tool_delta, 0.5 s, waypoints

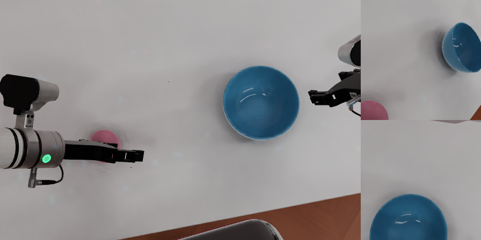R 264 906 273, -28 91 31, 85 7 53, 61. L -99 910 157, 66 74 10, 73 -61 -29, 61. Camera 1068, 0 97 23, 100 0 0

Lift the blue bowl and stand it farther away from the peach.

done
